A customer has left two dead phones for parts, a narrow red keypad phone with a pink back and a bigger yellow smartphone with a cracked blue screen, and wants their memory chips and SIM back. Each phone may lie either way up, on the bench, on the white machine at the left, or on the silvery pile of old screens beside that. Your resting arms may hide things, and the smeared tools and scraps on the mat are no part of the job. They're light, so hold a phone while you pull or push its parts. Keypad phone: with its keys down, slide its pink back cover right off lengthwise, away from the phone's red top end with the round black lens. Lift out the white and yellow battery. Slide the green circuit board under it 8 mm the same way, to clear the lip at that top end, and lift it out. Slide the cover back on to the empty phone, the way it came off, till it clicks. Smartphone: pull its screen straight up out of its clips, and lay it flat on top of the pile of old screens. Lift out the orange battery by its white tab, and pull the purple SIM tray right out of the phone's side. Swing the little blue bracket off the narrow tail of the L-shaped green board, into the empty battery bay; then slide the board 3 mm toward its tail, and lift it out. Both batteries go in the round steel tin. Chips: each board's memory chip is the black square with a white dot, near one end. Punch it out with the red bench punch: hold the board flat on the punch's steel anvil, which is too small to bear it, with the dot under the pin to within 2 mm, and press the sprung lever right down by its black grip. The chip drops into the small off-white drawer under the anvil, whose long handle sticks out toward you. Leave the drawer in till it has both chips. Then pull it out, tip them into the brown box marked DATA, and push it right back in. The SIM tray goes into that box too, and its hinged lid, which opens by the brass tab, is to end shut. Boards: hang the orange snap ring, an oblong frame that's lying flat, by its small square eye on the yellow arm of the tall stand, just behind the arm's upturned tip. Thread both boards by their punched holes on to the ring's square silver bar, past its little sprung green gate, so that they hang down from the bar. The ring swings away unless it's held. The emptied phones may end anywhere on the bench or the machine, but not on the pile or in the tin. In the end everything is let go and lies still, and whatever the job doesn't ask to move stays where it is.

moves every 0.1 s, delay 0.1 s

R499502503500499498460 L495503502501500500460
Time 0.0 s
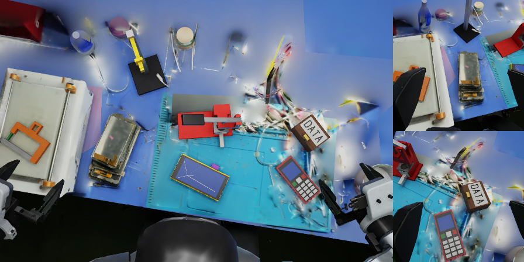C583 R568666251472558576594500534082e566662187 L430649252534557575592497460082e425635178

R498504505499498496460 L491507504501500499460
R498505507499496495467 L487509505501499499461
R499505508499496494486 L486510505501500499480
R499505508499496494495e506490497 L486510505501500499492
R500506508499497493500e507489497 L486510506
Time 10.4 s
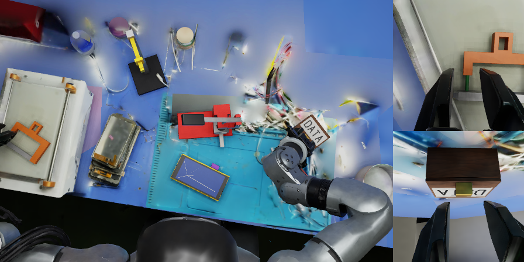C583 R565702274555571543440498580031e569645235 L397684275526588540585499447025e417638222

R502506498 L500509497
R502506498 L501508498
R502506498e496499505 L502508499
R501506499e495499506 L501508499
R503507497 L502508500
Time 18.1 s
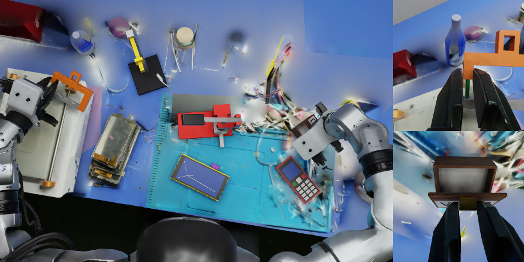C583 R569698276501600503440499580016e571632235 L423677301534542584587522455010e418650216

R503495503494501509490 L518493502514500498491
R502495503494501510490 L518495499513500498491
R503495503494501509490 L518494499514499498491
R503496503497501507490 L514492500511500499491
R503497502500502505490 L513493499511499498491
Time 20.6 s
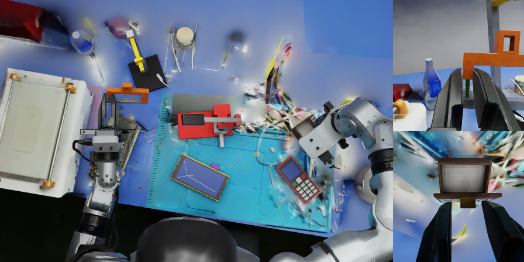C583 R569694275502600503441499581027e572629233 L452677294501475597599516503010e442680204

R495501501508499491500 L517494496508495497491
R495501501508499491500 L517494497508494497491
R496502500509500490500 L518493497509493497491
R495502498510500488500 L521492498511492495491
R496501500508500491500 L517494497508495497491
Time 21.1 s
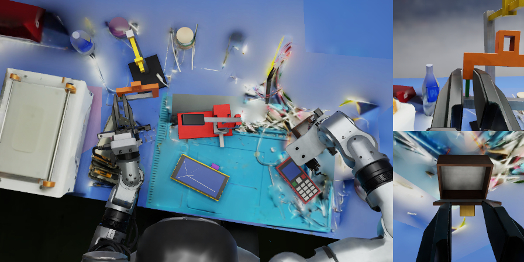C583 R567695274516598513441499581027e574628229 L457675293487464592598510518010e451683207

R496500501508500491500 L517493497508494497491
R497501501509500490500 L518492497509493496491
R495502499510499488500 L521490498511492495491
R496501500508499491500 L518493498508495497491
R498504503509499490500 L513495498504498499491
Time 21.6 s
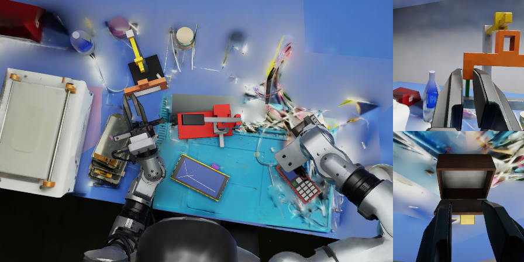C583 R565697273528593522441499581027e574629229 L461673293474455586595503530010e458685211

R499509504510499489500 L508496498
R499510504511499489500e497523507 L507496498
R505506508511500489500e497519504 L507496498502502498491
R508501513511499490500 L507496498502502498491
R509493517509499494500 L507496499502502498491
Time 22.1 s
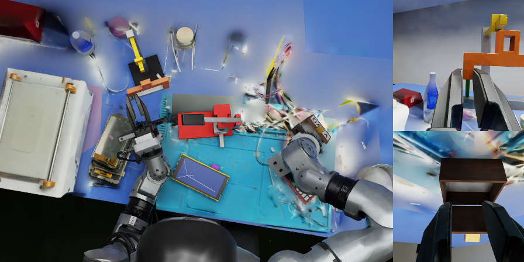C583 R566702274543584532440500580027e573636232 L462673292473454584595503532010e460685212

R512490512505500497500 L507496499501502498491
R509488510 L507495499
R506488510 L507495498502502498491
R506490510 L506495498502502498491
R506491510 L506496498502502498491
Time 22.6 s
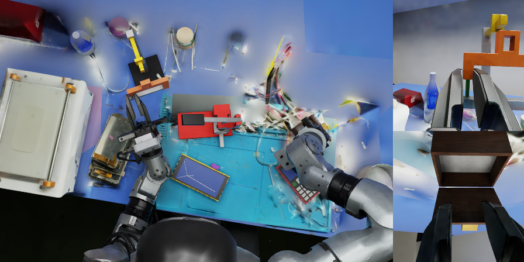C583 R571699276546582534441500581027e573635231 L462673292472454584595503532010e460685212

R506493510 L507496499
R506493510 L506496499
R506493510 L507496499
R505493509 L507496499
R504494508 L506496499
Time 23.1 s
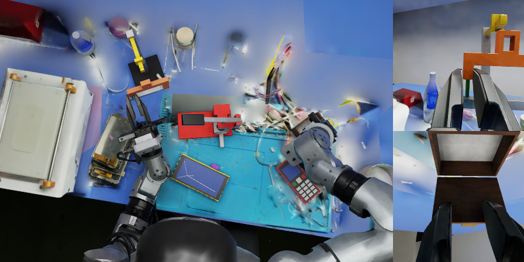C583 R574698279546582534441500581027e573633231 L462673292473454584595503532010e460685212

R500493506 L507495499502502498491
R498492504 L507495499
R496491502 L507495499
R496492502 L507495499
R495492502 L507495499
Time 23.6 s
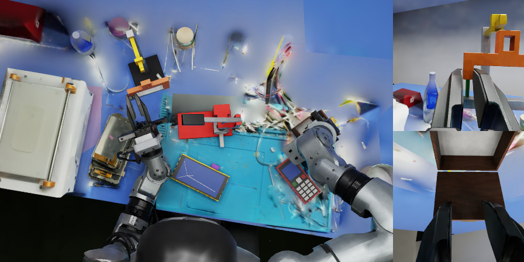C583 R574697279546582534441500581027e573632230 L462673292473454584595503532010e460685212

R496492502 L506496499
R496491502 L506495498
R496491503 L505496499
R495492503 L505496499
R495492503 L504497499
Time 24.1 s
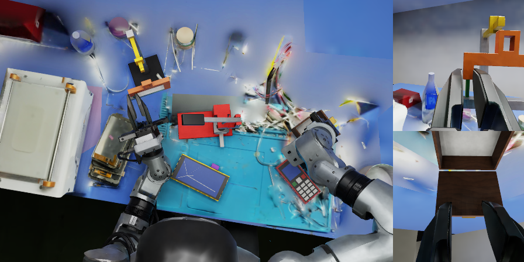C583 R573695278546583533441500581027e574632230 L463673292473454584595502532010e460685212

R496492502 L504497499
R496491503 L504497499
R496491503 L504497499
R496492504503499499500 L504497499
R498494504503499499500 L504497499
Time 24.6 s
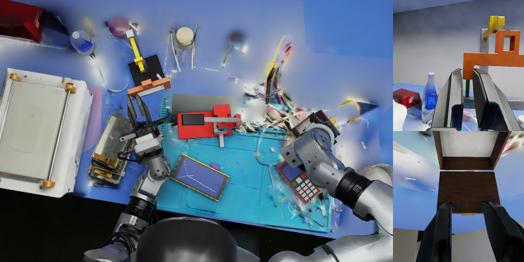C583 R572694277546583533441500581027e574631230 L463673292473454584595502532010e460685212

R498494505503499500500 L504497499
R497495505 L503497499
R497496505 L502498499
R497496505
R497496505
